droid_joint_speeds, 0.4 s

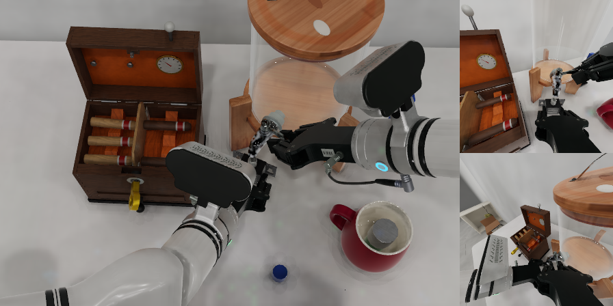R joints 24 94 -106 -94 67 55 -10, 420 -74 166, 41 58 -70, 64 -73 -23, 16. L joints -43 -116 154 79 10 -50 -78, 416 -33 62, 67 -34 -66, -45 -89 1, 36. Camera 111 6 768, 44 -2 -90, -4 -100 0

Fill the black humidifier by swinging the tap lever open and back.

[-0.02, 0.16, 0.07, -0.08, -0.22, 0.11, 0.75, 0.75, 0.00, 0.00, 0.00, 0.00, 0.00, 0.00, 0.00, 0.75]
